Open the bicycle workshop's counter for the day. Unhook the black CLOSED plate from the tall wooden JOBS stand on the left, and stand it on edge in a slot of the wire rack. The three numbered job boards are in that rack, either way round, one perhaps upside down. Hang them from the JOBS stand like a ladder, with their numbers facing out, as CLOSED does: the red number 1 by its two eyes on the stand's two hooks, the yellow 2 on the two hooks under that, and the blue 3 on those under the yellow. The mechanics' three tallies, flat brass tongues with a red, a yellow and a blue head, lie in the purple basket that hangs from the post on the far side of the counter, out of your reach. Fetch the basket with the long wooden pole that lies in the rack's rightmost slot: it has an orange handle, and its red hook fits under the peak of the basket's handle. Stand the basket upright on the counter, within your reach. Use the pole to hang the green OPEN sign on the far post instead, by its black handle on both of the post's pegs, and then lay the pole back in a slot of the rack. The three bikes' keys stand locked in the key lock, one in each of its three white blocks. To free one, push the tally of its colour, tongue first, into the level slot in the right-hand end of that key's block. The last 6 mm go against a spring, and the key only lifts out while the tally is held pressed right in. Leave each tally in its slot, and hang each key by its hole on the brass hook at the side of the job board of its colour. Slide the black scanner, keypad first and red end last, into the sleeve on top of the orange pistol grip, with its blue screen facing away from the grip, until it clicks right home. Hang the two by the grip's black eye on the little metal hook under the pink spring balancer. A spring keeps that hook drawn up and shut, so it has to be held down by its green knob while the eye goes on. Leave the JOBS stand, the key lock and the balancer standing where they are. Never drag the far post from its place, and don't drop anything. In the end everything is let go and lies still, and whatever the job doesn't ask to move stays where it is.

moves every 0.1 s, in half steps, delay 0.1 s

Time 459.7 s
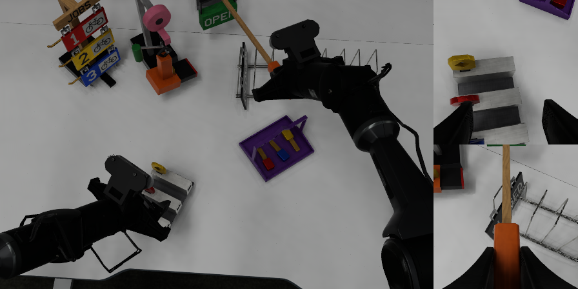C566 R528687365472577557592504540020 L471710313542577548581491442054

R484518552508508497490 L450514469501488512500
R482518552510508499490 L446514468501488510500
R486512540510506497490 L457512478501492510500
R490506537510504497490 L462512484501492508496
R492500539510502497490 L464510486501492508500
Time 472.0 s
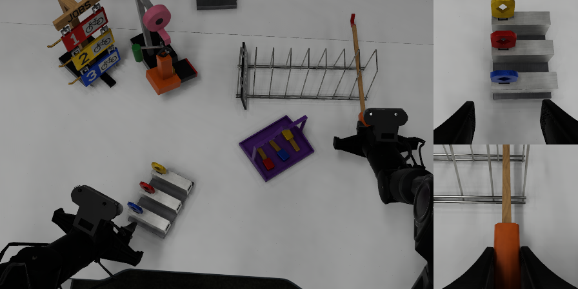C566 R580732360502561579600500498020 L456713304529579554588500453051

R502522502
R502506504
R502496504
R502496504
R502496504502502500521
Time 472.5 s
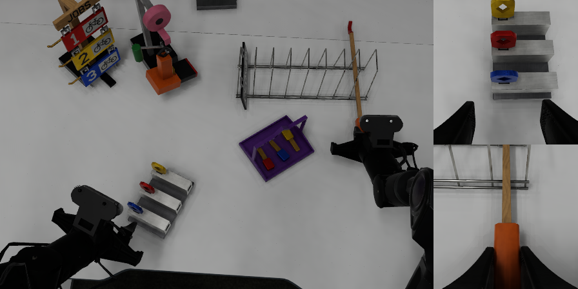C566 R580737359502561579600500498020 L456713304529579554588500453051

R502496502500502500521
R502496502500502500517
hold
hold
hold
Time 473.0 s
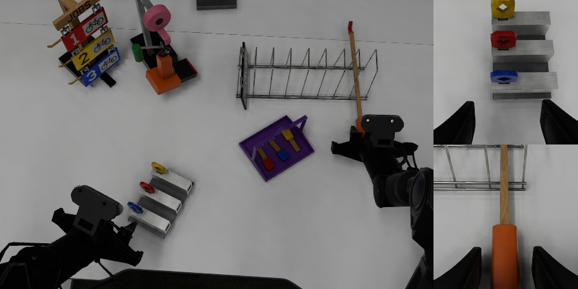C566 R581737360503560580600500496040 L456713304529579554588500453051

hold
R498484478
R497468454
R493462438500498500505
R491464435498496500505
R472472449498488500500
R451476461500480500500
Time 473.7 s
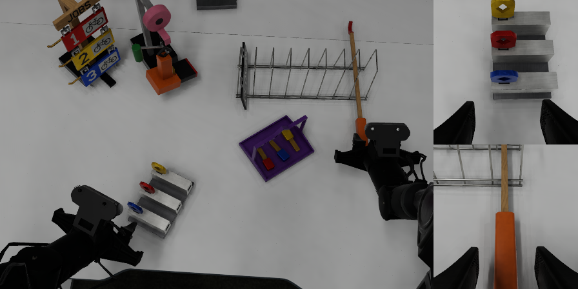C566 R580730352503560580600499497044 L456713304529579554588500453051

R430488467498472500500
R418496471498466500500
R407504474498462500494
R405508476498460502494
R405512476498462502494
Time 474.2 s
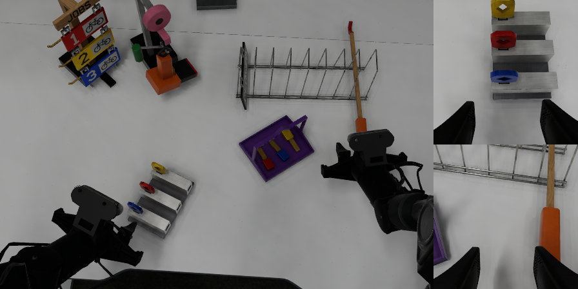C566 R568728346488561578599498517041 L456713304529579554588500453051

R405514476498462502500
R431514479498474502500
R437518479496474502500
R441522478494476503500
R439522476494474503500
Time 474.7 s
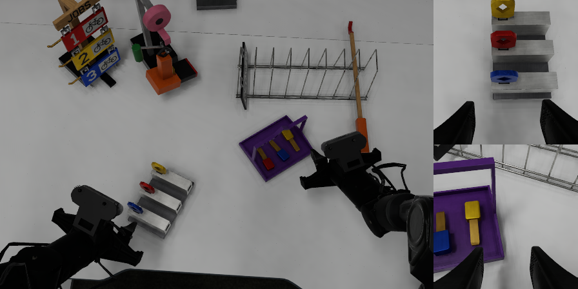C566 R554728344473561575593498536037 L456713304529579554588500453051

R454518483496482502500
R462512484496484502493
R464510486496484502493
R464510486496484502500
R466510488498484502500
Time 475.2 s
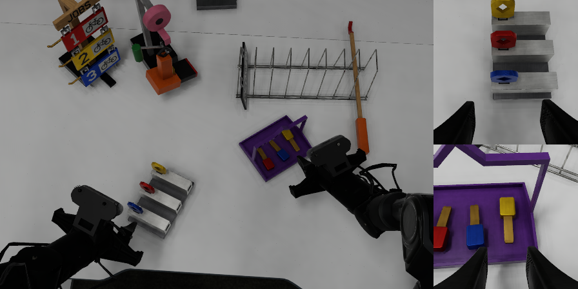C566 R546730342464562570588498547030 L456713304529579554588500453051

R471510491498486502500
R473508491498488502500
R473506493498488502500
R473506493498488504500
R479506494498492504500
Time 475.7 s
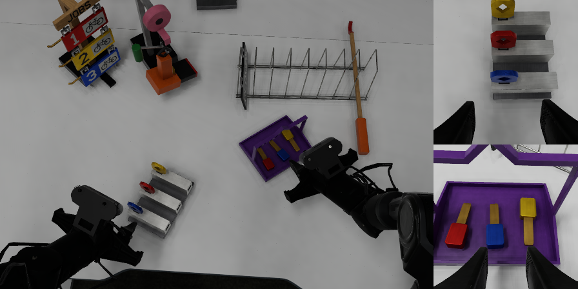C566 R542731340459562566584498554030 L456713304529579554588500453051

R483506496498494502500
R488504497
R490504497
R492506497
R492506497
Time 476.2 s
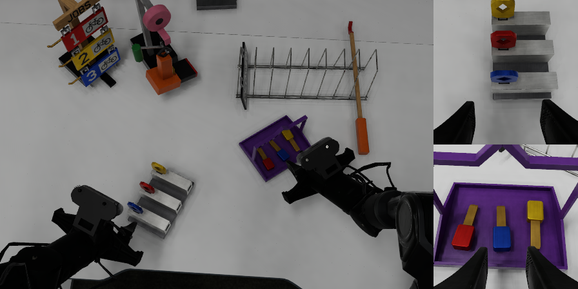C566 R541731340457562566583499556030 L456713304529579554588500453051

R494504497
R496502498
hold
hold
hold
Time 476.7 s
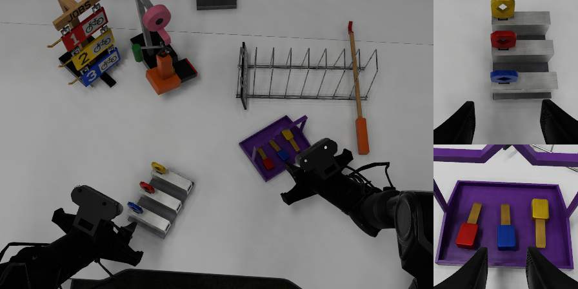C566 R540731340456563565583500556030 L456713304529579554588500453051

hold
R491510513 L510514477490508499500
R484520524 L519528452479514496500
R477528533500498500500 L531532436473520493500
R480530536502498500500 L542532427470524487500
R485522530 L551520434474524483500
R492514519 L554512444480522478500
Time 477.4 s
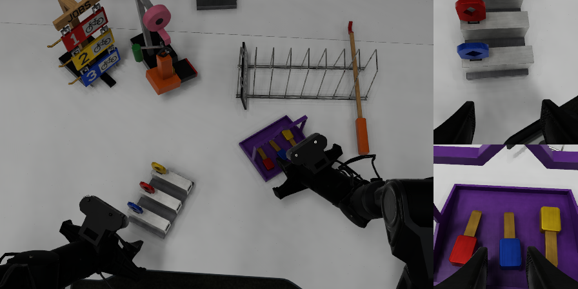C566 R536736344455563563581500558030 L460717296537584540583490445051

R497506510 L554500462489516475500
R501502506 L552494476495512474500
R502500504 L544488495503506475500
L535484508510502477500
R502498502500500500470 L522484522514496482500
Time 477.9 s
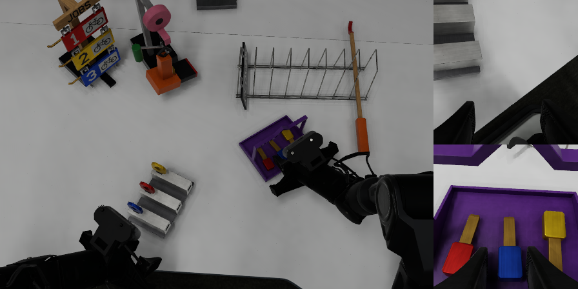C566 R535738346454562563581500558030 L469717290552579531575474439051

R502498502500500500470 L509490525515492490500
R502500502500500500483 L500490538519486494500
R502500500500500500483 L485494548524482501500
R502500500500500500483 L472496557529478507500
L452502562528474515500
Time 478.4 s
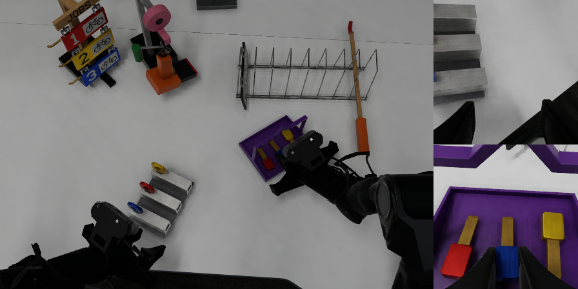C566 R535738346454562564581500558017 L470715296554572543577477441051

L438508559526474521500
R509474487 L439514551521476524500
R517448474500498500490 L446518542517480522500
R519446470 L461514530510486517500
R509456455498492500490 L481520530507492509500
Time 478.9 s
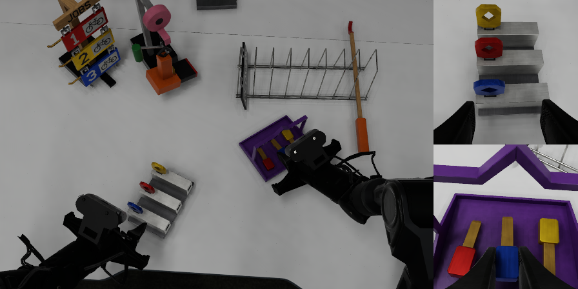C566 R536733345453561564581499559017 L460717306537570560587496451051

R496468442498486500490 L498528534505494506500
R478480428498484500490 L505522526
R462484424500482502490 L508506517
R448490429502484504490 L509494511
R439494434502482504490 L507492511
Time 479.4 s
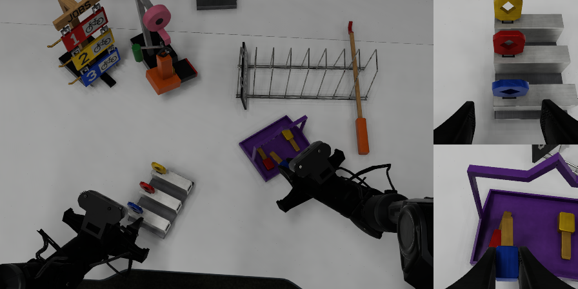C566 R534727334447561559575501566017 L458722309532572562589500454051

R433498441503484506490 L507492509
R434500445503486506490 L507492509
R434502445503488506490 L507494509
R434506445502488504490 L505496506
R435510443502488504490 L502498504
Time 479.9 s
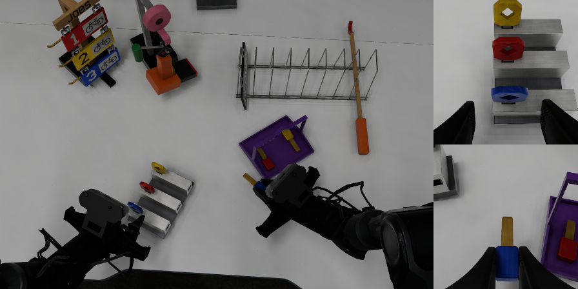C566 R520727323439558554567502574017 L458722310533571563589500454051

R437514440500488502490
R439514440500488502490
R441516438500488502490
R445516438500488500490
R447516437500488500490
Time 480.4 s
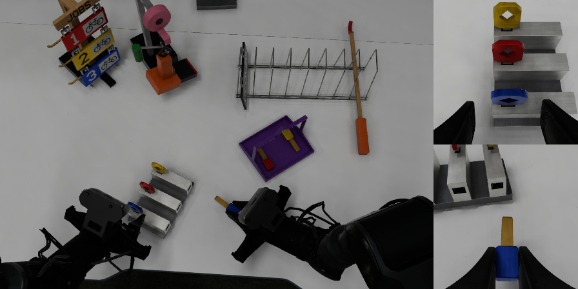C566 R506729312432556548559502580017 L459722310533570563589500454051

R449516435502488500490
R451516437502488498490
R469512453502492498490
R474510465502490498490
R476508468500490498490
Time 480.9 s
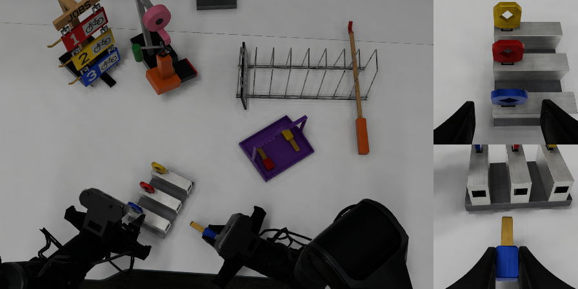C566 R495731301428555543552501585017 L459722310533570563589500454051

R475508471500490498490
R482504480500492498490
R483504496
R484502504
R485504506
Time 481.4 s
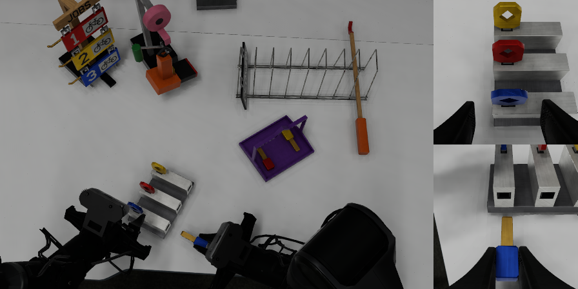C566 R491731298426555539547500588017 L459722310533570563589500454051

R487506505
R487506505
R486506504
R486506504
R492506501
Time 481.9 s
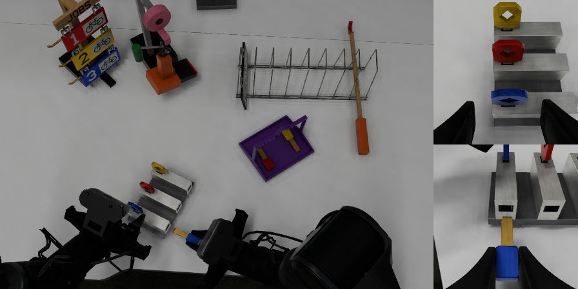C566 R487731299426554539546500589017 L459722310533570563589500454051

R498506500
R502506498
R502506498
R502506500
R502506498
R502504498
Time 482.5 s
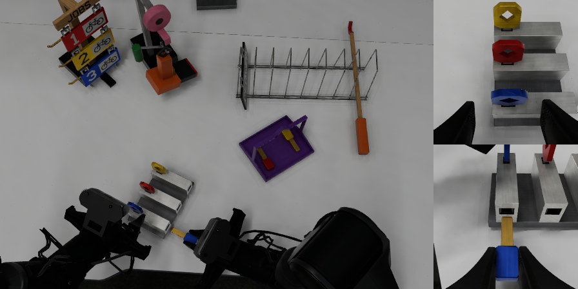C566 R486731300426555539547500589017 L459722310533570563589500454051

hold
hold
hold
hold
R492500505500498500490
R485500510502498502490
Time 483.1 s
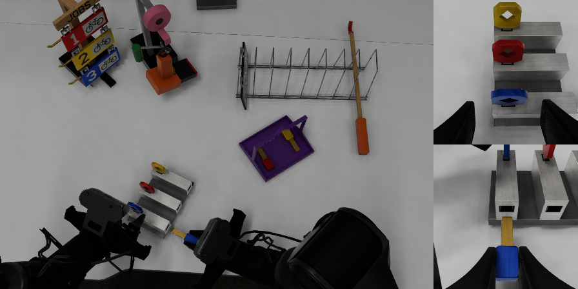C566 R486732299427556539547500588017 L459722310533570563589500454051

R487500507
R490500503
R496500500
R496498500
R496498502
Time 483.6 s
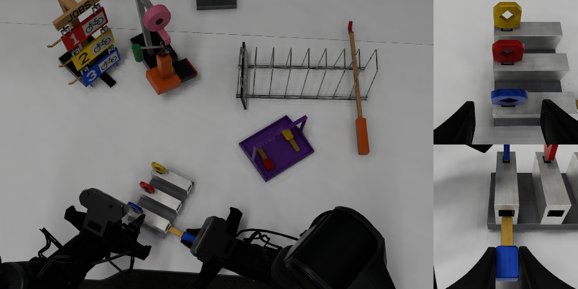C566 R485732300426556539547500589017 L459722310533570563589500454051

R496496502
R490496505
R485496508
R479498512
R479502510
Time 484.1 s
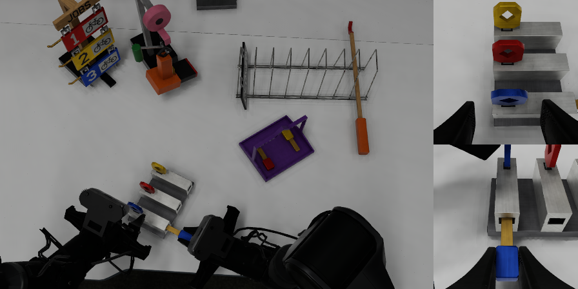C566 R483732301426554539546499589017 L459722310533570563589500454051

R479500512
R487500507
R489500507
R489502507
R485502508
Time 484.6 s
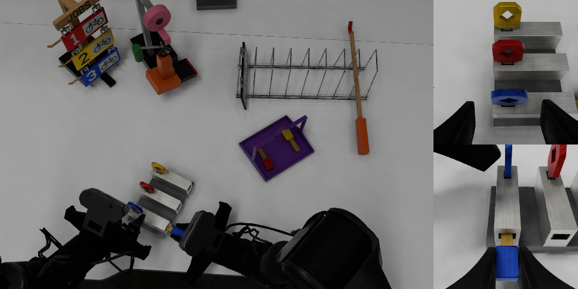C566 R480732303426555539546499589017 L459722310533570563589500454051

R485500508
R487500507
R490500505
R494500503
R494500503
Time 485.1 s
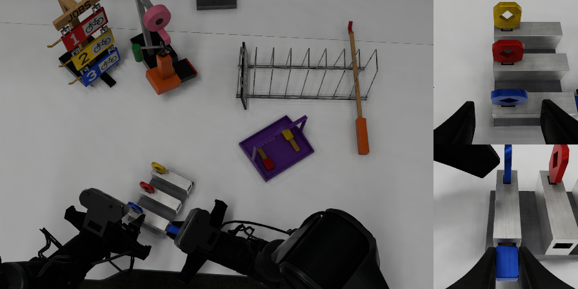C566 R478732304426555539546500589017 L459722310533570563589500454051

R494500503
R494500503
R494500503
R494500503
R496500502
R496500502
R494500503
R494500503
R496500502
R496500502
R496500502 L510516517500500500493
R496500502 L520534534500502498493
R496500502 L519526530
R496500502 L514510517
R496500502 L507498505
R496500502 L502498504
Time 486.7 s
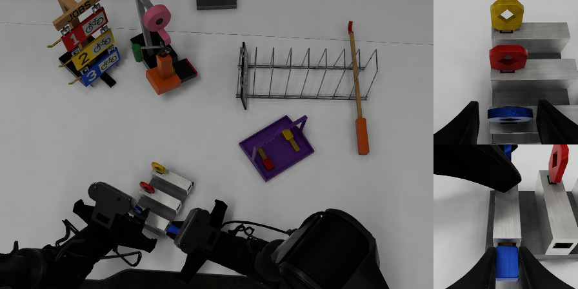C566 R478732304426555539546500589017 L461726314533571562588499453044

R496500502 L500498502502498500460
R496500502 L500498502502498500460
R496500502 L500498502502498500469
R496500502 L500498502502500500471
R496500502 L500498502502500500471
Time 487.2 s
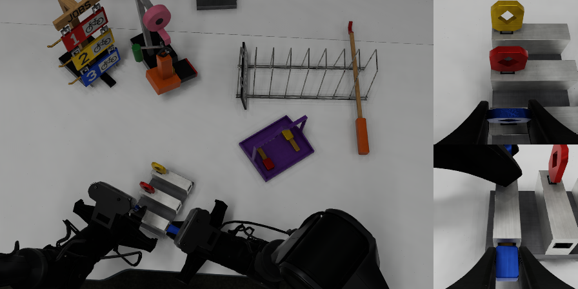C566 R478732304426555539546500589017 L461726314533570563589499454030

R496500502 L500498502502500500471
R496500502 L500484502
R496500502 L500468502
R496500502 L500456500
L500452500
R502500500 L498452502
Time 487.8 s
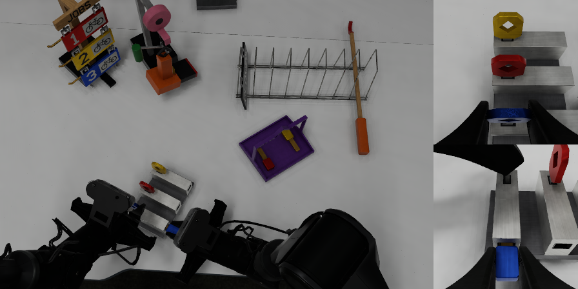C566 R477732304426555539546500589017 L461722315533570563589500454030

R510498499 L496452504
R514498496 L488468515
R517500494 L480486522498504500490
R515500492 L479498528498506498490
R515500492 L483502528498510498490
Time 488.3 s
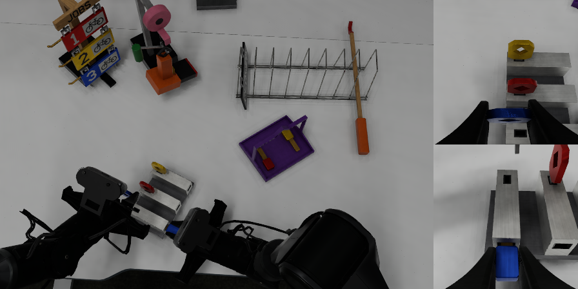C566 R478732304426555539546500589017 L458715319532569565589501455030

R513500495 L485506528498510498490
R513500495 L485510528498508500490
R513500495 L483514532498508500490
R513500495 L482516536498508500490
R511498495500500500514 L481520548500510498490
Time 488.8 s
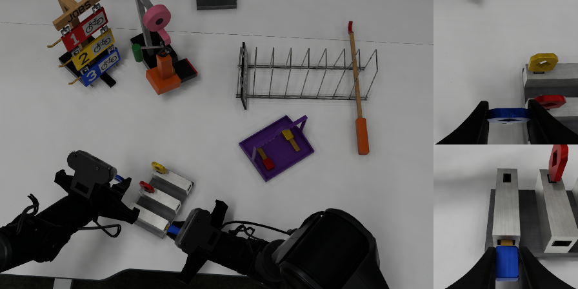C566 R478732304426555539546500589017 L454716326536568564587500451030

R508498497500500500513 L482524558502512498490
R504500498500500500511 L479528567504512496490
R500496500 L477528569504512496490
R500496500 L469526570504510496490
L463524570504510498490
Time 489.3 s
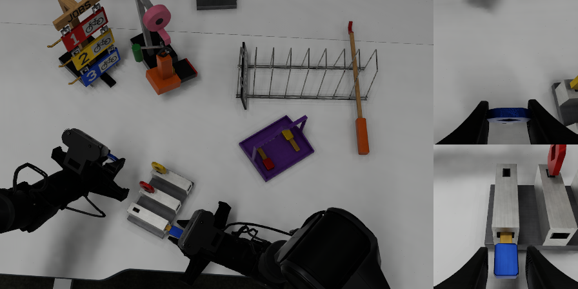C566 R479732303426555539546500589030 L449721339542566563584499446030

R511490495 L455520567504510498490
R521484488 L451516566504510500490
R530478483 L446512560502508500490
R532478482 L444508558502508500490
R521486490 L438506557500506500490
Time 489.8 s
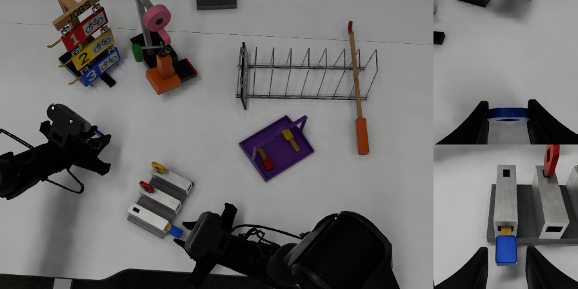C566 R483729301426555539546500589030 L440725354547563562581499441030

R510494495 L436504555500506500490
L433502552
L433500550500506500490
L431498550
L435496545
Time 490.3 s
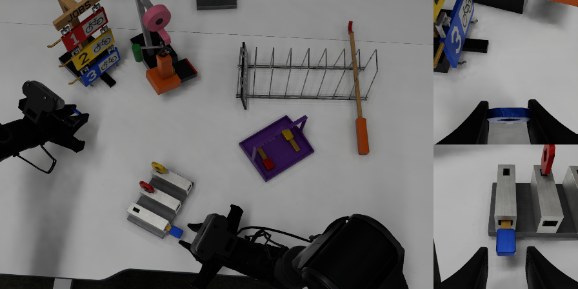C566 R485728300426555539546500589030 L427725367550561562578499438030

L451498531
L463498528498502500490
L469498528
L471496529
L478498519
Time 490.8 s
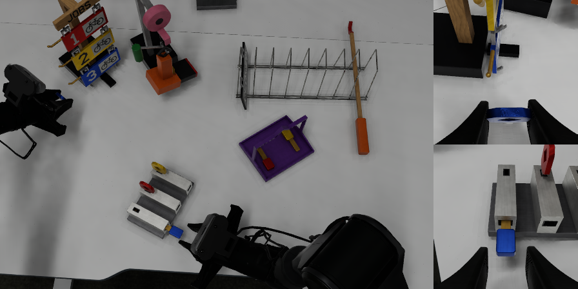C566 R485728300426555539546500589030 L419724374552560561577498436030

L490500515
L500500514
L502500516
L506500515
L505502513
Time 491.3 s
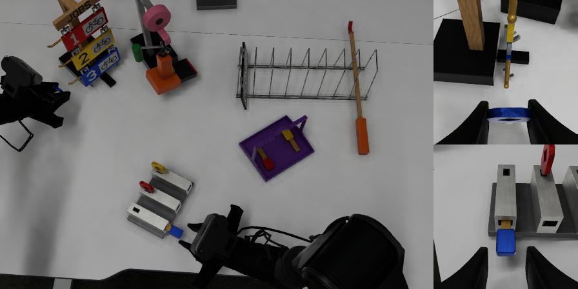C566 R485728300426555539546500589030 L419723378553560561577497436030

L505502513
L502502514
L497504510499498506490
L493504507499498506490
L490506503499498506490
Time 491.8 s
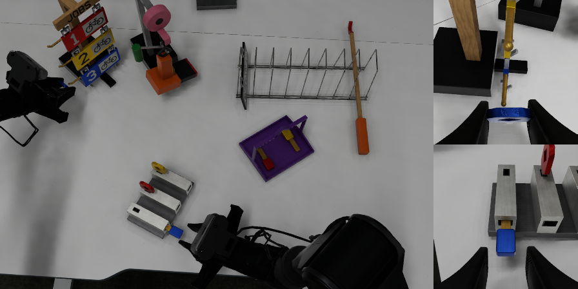C566 R485728300426555539546500589030 L421723380553559560576497435030

L490506503498496504490
L490506503498496504490
L490504503498496504490
L492502503
L496502500
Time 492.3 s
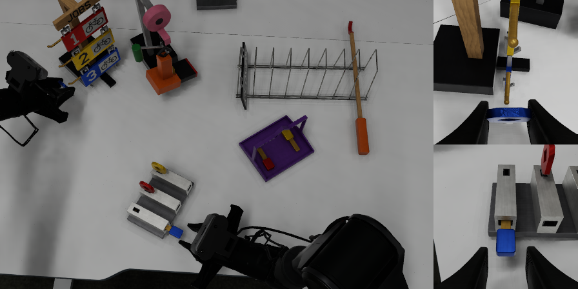C566 R485728300426555539546500589030 L420723380552560560577498436030

hold
hold
hold
hold
R524500517500508498500 L504498504498500504490
R548502533498516498500 L509498509497500508490
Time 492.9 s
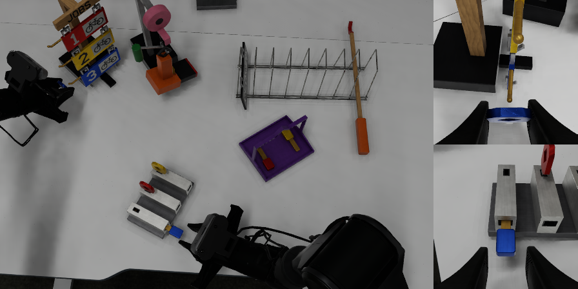C566 R485728301426555539547500588030 L420724381551561560577498436030

R565502545498524498500 L507498509497500508490
R570502549498524498500 L503496508
R568500551498524498500 L498494504
R568500551498526498500 L498494502
R568500549498526496500 L498494502
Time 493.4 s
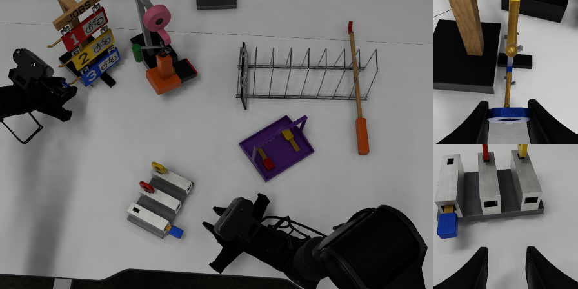C566 R498728310434556550560501580030 L421725381549564559577500436030

R572504549498526496500 L498492502
R574506550496528496500 L503496506
R574508550496528496500 L507502509
R572510549495528494500 L509506511
R570510551496528496500 L511510513
